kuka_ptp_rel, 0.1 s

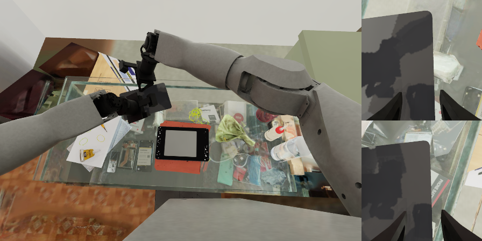R joints -63 0 90 47 -23 -24 64, 579 232 27, -29 42 -86, 95 26 -19, 39. L joints 38 65 -75 -110 24 31 22, 468 200 20, 30 -41 -86, -94 -26 -20, 43. Torso joints -52. Base. Head 0 69. Camera 161 59 702, 36 0 -93, -1 -100 0

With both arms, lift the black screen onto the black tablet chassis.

R: PTP_REL {A1 0.09, A2 0.11, A3 0.04, A4 -0.28, A5 0.00, A6 0.20, A7 0.00}
R: GRIP(40.3)
L: PTP_REL {A1 -0.07, A2 -0.11, A3 -0.06, A4 0.21, A5 0.00, A6 -0.16, A7 -0.09}
L: GRIP(43.7)
